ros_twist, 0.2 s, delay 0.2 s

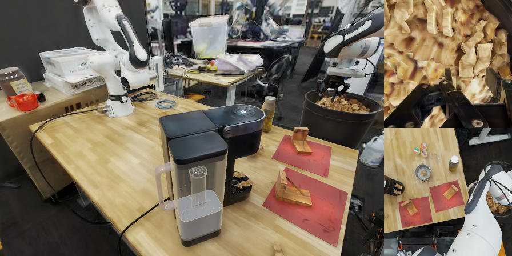R 574 -517 162, 4 1 -100, 88 46 4, 49. Camera 264 598 542, 69 -52 -50, -61 -79 -2

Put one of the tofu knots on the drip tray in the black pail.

twist: {linear: {x: 0.000, y: 0.002, z: 0.000}, angular: {x: 0.00, y: 0.00, z: 0.00}}
gripper: {position: 0.048}
